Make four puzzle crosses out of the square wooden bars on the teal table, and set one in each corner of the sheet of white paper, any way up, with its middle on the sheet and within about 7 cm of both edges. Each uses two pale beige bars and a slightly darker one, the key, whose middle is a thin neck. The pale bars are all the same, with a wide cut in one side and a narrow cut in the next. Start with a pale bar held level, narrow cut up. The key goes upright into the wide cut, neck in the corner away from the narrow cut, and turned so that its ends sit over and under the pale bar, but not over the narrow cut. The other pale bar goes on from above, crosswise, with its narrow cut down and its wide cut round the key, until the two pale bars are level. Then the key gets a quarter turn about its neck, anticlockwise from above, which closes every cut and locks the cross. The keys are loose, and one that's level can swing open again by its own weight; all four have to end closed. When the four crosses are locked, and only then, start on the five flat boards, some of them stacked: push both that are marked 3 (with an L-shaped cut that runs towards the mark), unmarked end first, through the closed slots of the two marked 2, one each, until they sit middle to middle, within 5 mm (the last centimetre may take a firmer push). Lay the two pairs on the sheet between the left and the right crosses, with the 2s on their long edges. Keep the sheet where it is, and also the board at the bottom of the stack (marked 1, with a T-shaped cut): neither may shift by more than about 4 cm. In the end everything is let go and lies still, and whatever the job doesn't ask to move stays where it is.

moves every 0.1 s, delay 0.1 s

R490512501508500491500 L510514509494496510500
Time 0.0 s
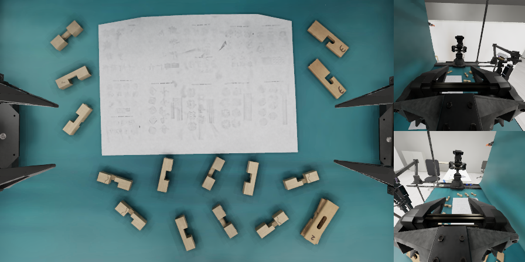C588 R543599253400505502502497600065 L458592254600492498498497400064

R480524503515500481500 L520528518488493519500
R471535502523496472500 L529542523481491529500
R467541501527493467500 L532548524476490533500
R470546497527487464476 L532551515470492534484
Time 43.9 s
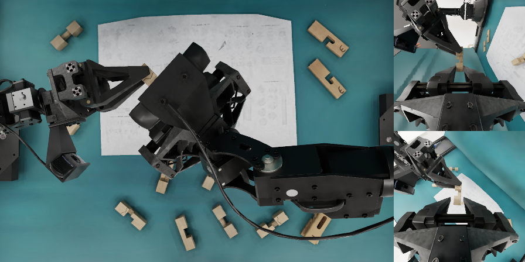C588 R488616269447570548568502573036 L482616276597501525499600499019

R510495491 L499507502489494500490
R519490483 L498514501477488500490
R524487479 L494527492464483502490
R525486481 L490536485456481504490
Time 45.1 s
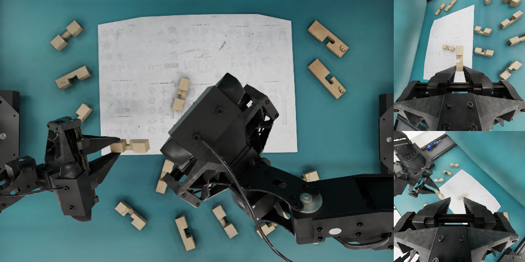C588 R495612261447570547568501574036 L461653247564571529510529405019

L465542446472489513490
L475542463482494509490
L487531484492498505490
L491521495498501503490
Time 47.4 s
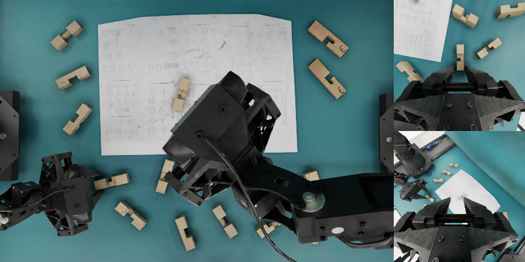C588 R496612261447570548568501573036 L448673229548587510521499402033

L502499498
L502499499
L502499499
R514516487494502495500 L506480500498498498500
R529534474488505490500 L510460500496497496500
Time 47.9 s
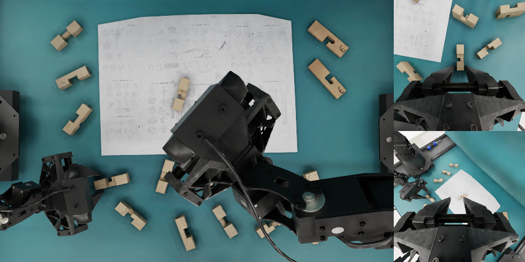C588 R497613261448572547569502573036 L447672229548587510520500402033

R543547458483508485500 L528438504481490486500
R552554446482509482500 L544427509466483478500
R542555434480512480500 L550420520460482470516
R528553426479514479500 L549416526461484466516
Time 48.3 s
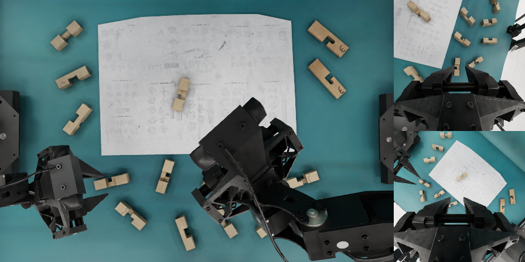C588 R512629245468588534578504562036 L459650232564577493531465412039

R501552421479515480500 L543414529465489465509
R481546418481514484505 L539414529467493466500
R467545420483513488505 L542417527470500472500
R462545421484511490500 L549418525474506475500
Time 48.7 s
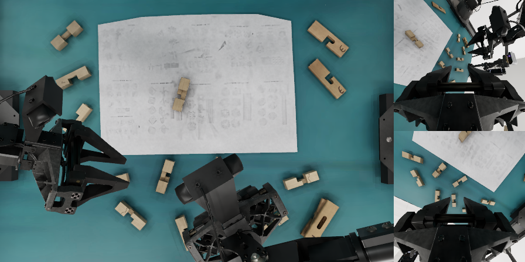C588 R509644222489598517588501547039 L473626240587545478523424439048

R467544430486509491500 L559434527476513481500
R473542438487508492500 L565448531476517486500
R485526460492504495500 L562473536476519492500
R494511479496501498500 L557490539478519496500
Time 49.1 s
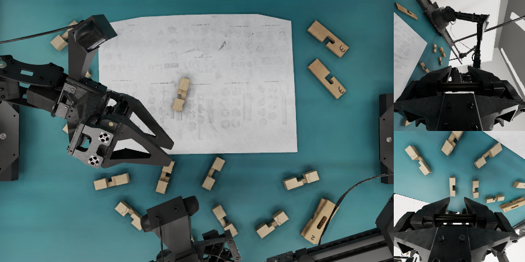C588 R497658201500600502593499536041 L493607249588518456502406466048

R498502491 L546508543479519499500
R500501494 L538518546480519500500
R501501494 L524519542484515499500
R500500494 L514515535488512499500
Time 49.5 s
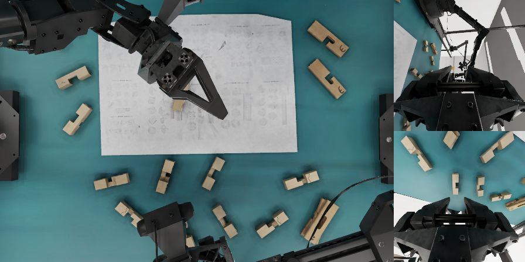C588 R496660198501600500593499536041 L510613262575506434502400493048

R500500496 L506503521494506497500
R501500496 L503493510498503496500
R501501498 L502488505500500496500
L501487503501500496500
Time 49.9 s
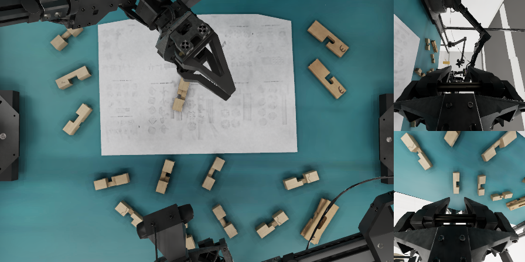C588 R496660197501600500593499536041 L512619269570502428504400501048

L501486502501500496500
L501486502501500496500
L501488503500499496500
L501490502500499497500
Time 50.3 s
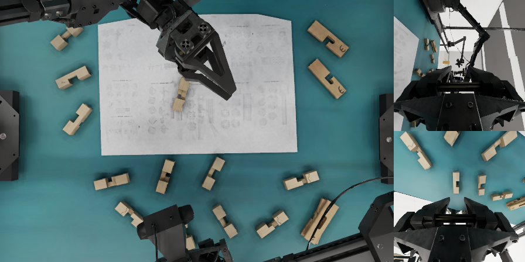C588 R496660197501600500593499536041 L512618269569501428503400501048

L500492502
L500494501
L499495501
L499495500
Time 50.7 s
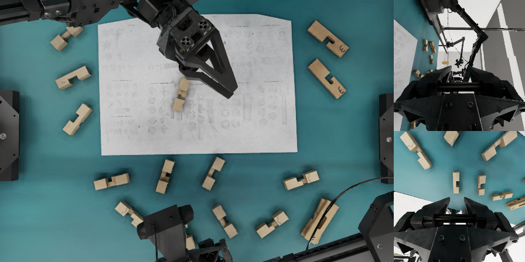C588 R496660197501600500593499536041 L512617269570500428501400502048

L499497500
hold
hold
hold
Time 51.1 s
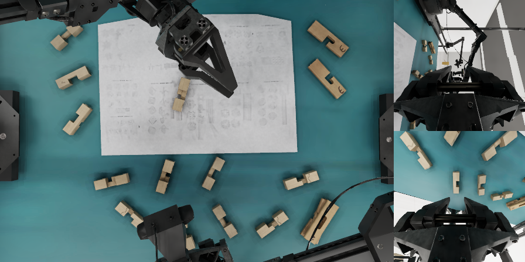C588 R496660197501600500593499536041 L512616269570499428500400501048

R497508499500502500500
R494518499500503500500
R495523499
R497523500
R498521500
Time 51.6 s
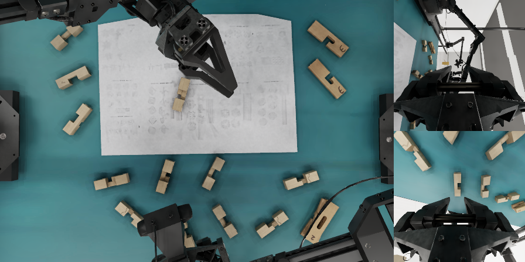C588 R495665196501600500594499534041 L512616269570499428500400501048

R501521502
R503517502
R503514503
R503510504
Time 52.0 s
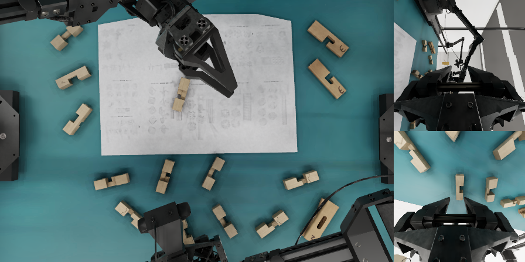C588 R494670196500600499594501534041 L512616269570499428500400501048

R504509503
R504506503
R504506503
R504505503
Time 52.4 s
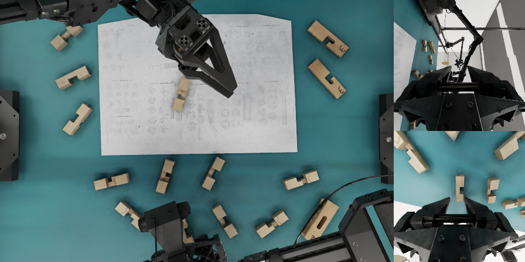C588 R494671196500600499594501534041 L512616269570499428500400501048

R504505503
R503503502
R502502502
hold
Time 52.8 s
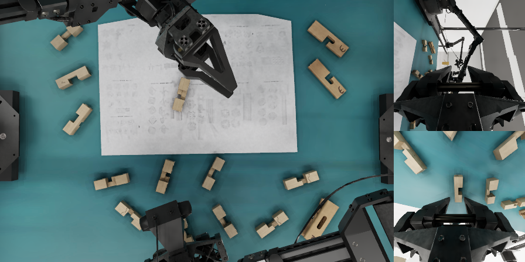C588 R495672196501600500594499534041 L512616269570499428500400501048

hold
R500500501500500500460
R499500501500500500460
R499500501500500500474
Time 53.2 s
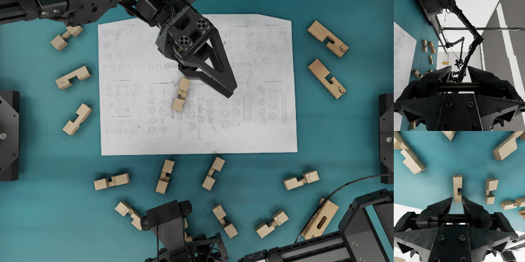C588 R495673196501600500594499534019 L512616269570499428500400501048

R500500500500500500482
R500500500500500500483
R500500500500500500482
R500477503
R501455505500499500490
R506430520499494501490
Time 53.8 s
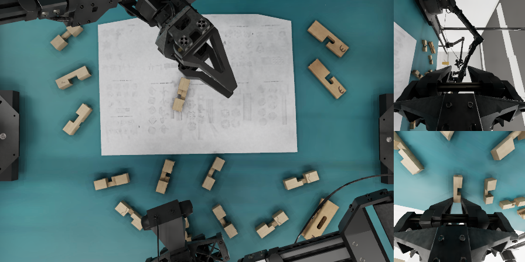C588 R497670197504600501594495534019 L512616269570499428500400501048

R510414534498490504490
R520416549498488504490
R530425556498487503490
R541435557499485503490
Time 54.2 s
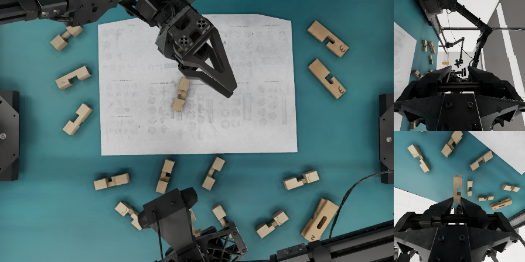C588 R503644210502600500587499549019 L512616269570499428500400501048

R548441557499485503490
R556450556499483502490
R560458555500483502490
R564468556500480502490
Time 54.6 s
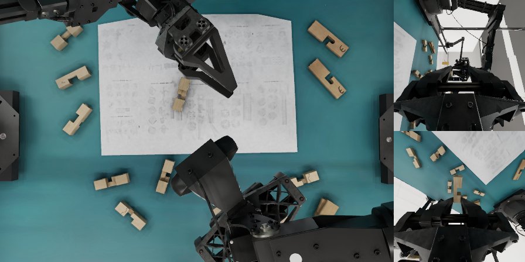C588 R519628227499600499576501565019 L512616269570499428500400501048

R566475556501476501490
R555482561501468500490
R542488565502462499490
R511494568501460497490
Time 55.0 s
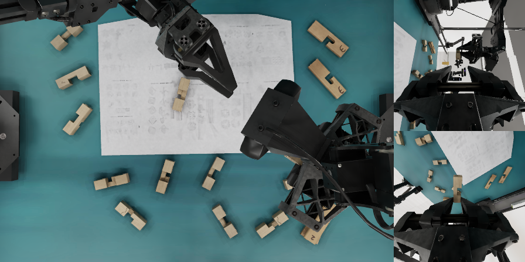C588 R540619247497600499547502588019 L512616269570499428500400501048

R485496568501459496490
R469498550500471497490
R462499532499483499490
R473500513499493500490
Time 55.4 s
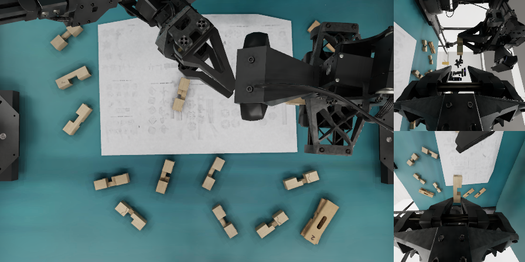C588 R538617267501600500505500600019 L512616269570499428500400501048

R485500505
R493500502
R495500501
R495500501
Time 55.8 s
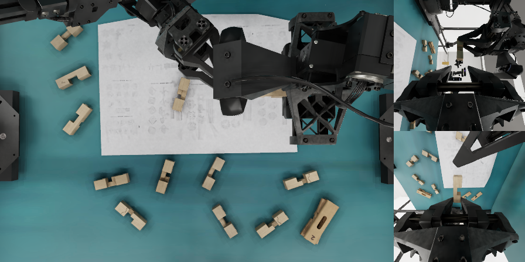C588 R534617269501600500501500600019 L512616269570499428500400501048

R495500501
R497500501
hold
hold
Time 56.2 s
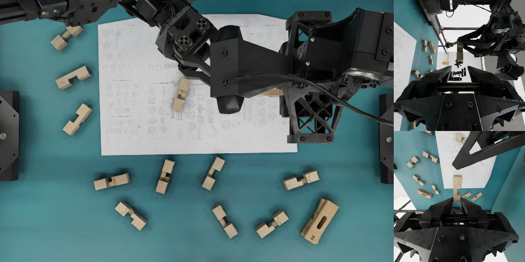C588 R533617270501600499501501600019 L512616269570499428500400501048

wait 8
R497501502500499500490
R495501504500498500490
R492500504
R490500503
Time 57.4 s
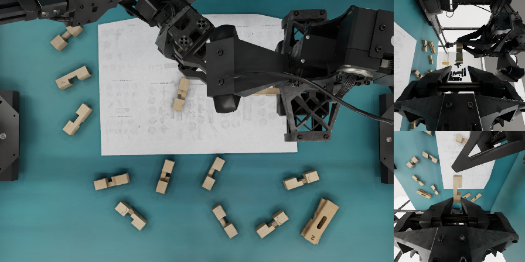C588 R531617271501600499499501600019 L512616269570499428500400501048

R489500501
R488499500
R488499499
R489499498
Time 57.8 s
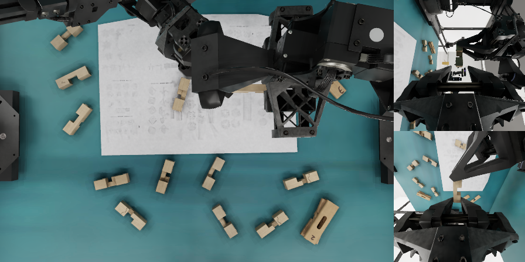C588 R528617271501600499499501600019 L512616269570499428500400501048

R491499498
R493499497
R495499497
R497499496
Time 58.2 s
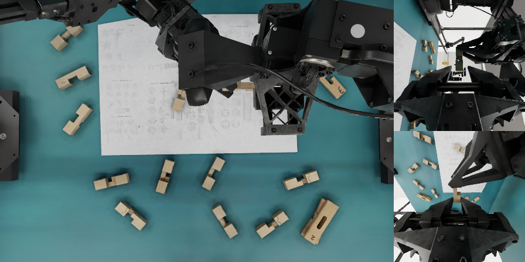C588 R525617272501600499499501600019 L512616269570499428500400501048

R498498496 L501501500500500500460
R500499496 L500500500500500500460
R500499496 L500500501500500500465
R500499496 L501500500500500500482
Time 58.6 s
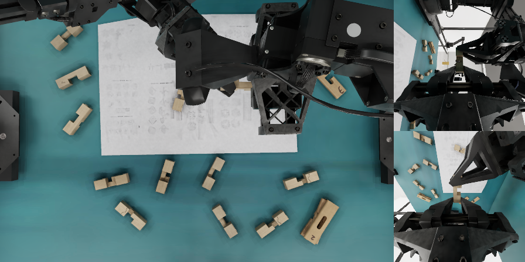C588 R524617272501600499499501600019 L512616269570499428500400501019

R500499496 L501500500500500500482
R500499496 L500500501500500500482
R500499496
R500499497
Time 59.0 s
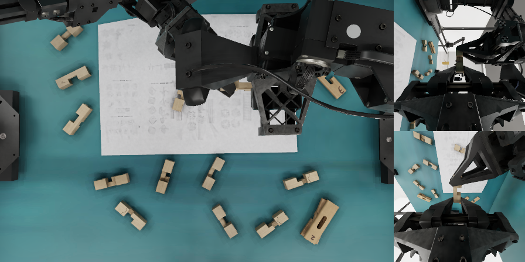C588 R524617272501600499500501600019 L512616269570499428500400501019

R500499498
R500500498
R500499498
R500500498
R500500498
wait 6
R500499498500499500518
R500499498500499500518
R500500499500500500515
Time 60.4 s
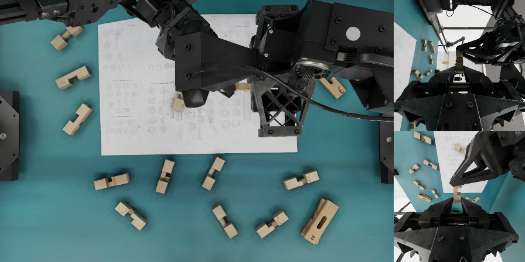C588 R524617271501600499499501600028 L512616269569499428500400501019

R501500504
R500499505
R500499505
R501500505
R513487504 L497514506513498497490
R525474504 L493529513527497495490
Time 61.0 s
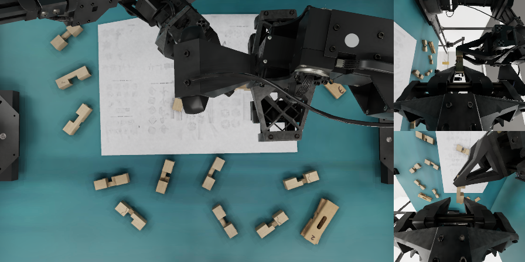C588 R524616270500600499499501600036 L512617270570501429498400497019

R523479502 L485546522540497494490
R514492502 L478553526547499493490
R506502502 L473553525551503494490
R504504503 L470551524551507495490
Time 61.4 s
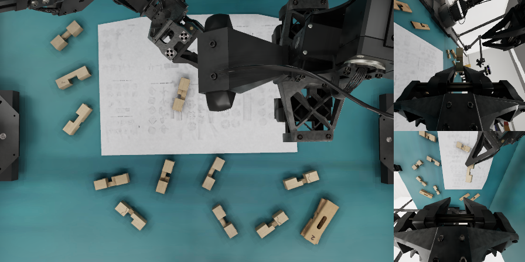C588 R529610270499600499499501600036 L508632280574525438489413453019

R504504503 L466549525551511496490
R503503503 L464549527551514498490
R501502502 L461549528549517500490
L459549528548520501490
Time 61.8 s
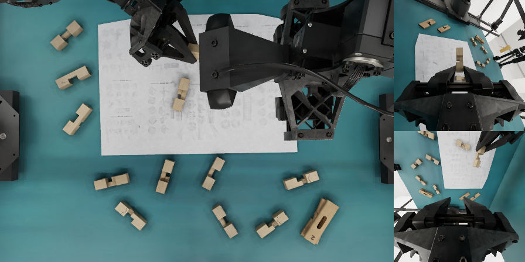C588 R530611270500600499499501600036 L497652293570557457472466410019

L467549519536517502490
L475549511524512502490
L486539500511507503490
L491530494503503504490
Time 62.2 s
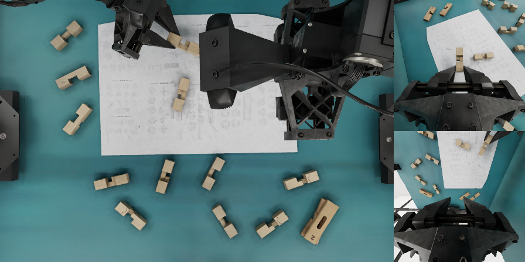C588 R530611271500600499499501600036 L489664301566569469458500409019

L495520491499501503490
L496517490498501502490
L496515489498502502490
L496513490498502503490
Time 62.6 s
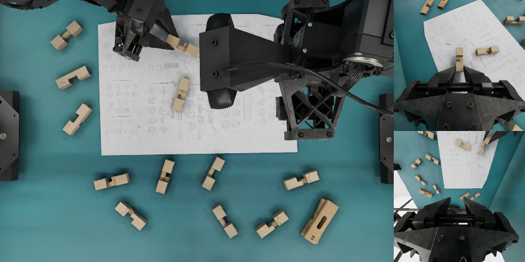C588 R530611271500600499499501600036 L488669302566570471458502409019

L495511490498502503490
L496510490498502503490
L496510491498501502490
L496509491498501502490
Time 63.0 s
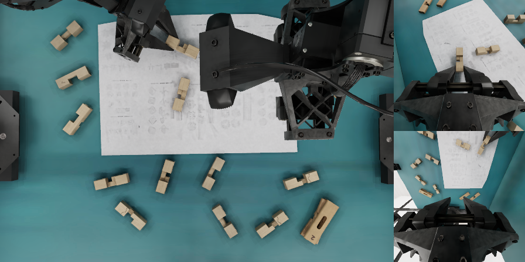C588 R530611271500600499499501600036 L488670302565570471457502410019

L496508491498502502490
L497507491498502502490
L498505494
L499502496
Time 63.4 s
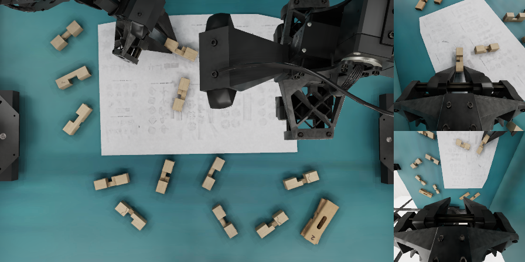C588 R530611271501600499499501600036 L487671301564570469457500410019

L500501497
L500501497
L501500498
hold
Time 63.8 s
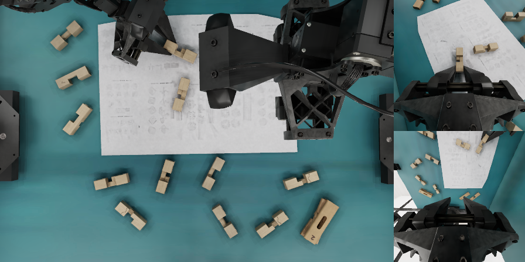C588 R530611271501600499499501600036 L487672300564570469456499410019

hold
hold
L500500501501499500516
L500500501501499500516
L500500500500500500513
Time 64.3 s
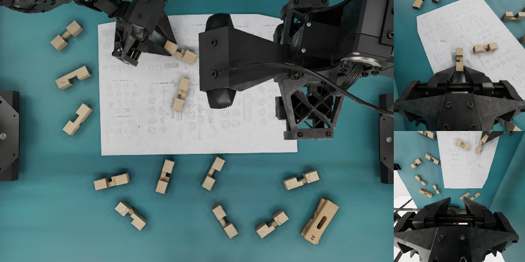C588 R530611271501600499499501600036 L487672300564571469457499410032

hold
hold
hold
hold
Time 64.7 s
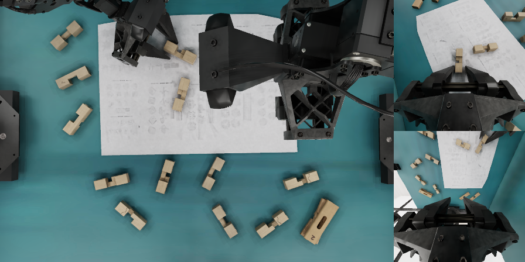C588 R530611271501600499499501600036 L487672300563571468456499410033

R496512511512501494500 L499482495502504500500
R493523522524503488500 L497464489504509500500
R482527527539502486500 L487462470511524501500
R474522528548499488500 L478470454517536502500
R462511522553495494513 L467484447519544504507
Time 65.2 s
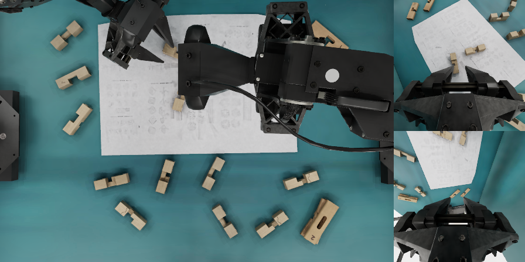C588 R528619279517594529501470595036 L484664294556574463441504419033

R454501516554491499513 L462491449519546504507
R445491501554486505507 L456495457518546504505
R439484488553482510500 L453497463517546504500
R436480469549477514500 L451499470516546505500
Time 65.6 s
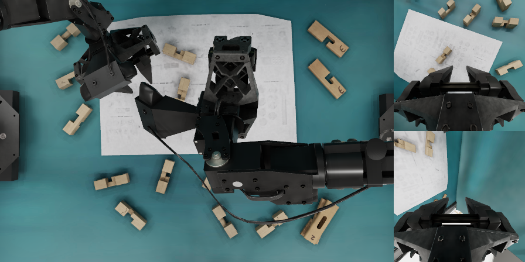C588 R513623285515557581490420559049 L470661277530585457408515465039

R435477455546474517500 L450499475516547506500
R446479451535475516500 L449499482515547506500
R459482453527478514500 L448499486514547507500
R477485471515487510500 L452498494512542507500
